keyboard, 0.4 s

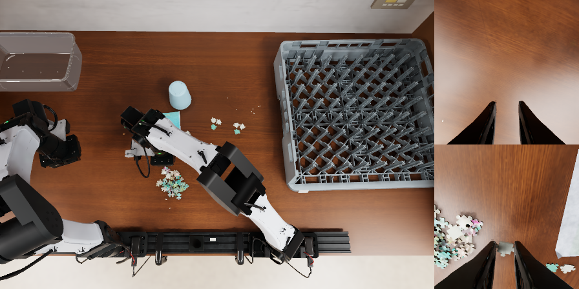R -147 849 232, 0 100 -2, -2 2 100, 20. L -423 814 214, -1 100 0, 94 1 34, 24. Camera 885, 1 95 30, 100 -1 0

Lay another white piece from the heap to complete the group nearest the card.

R> d36 f1 w44 l1 x3 L> x1
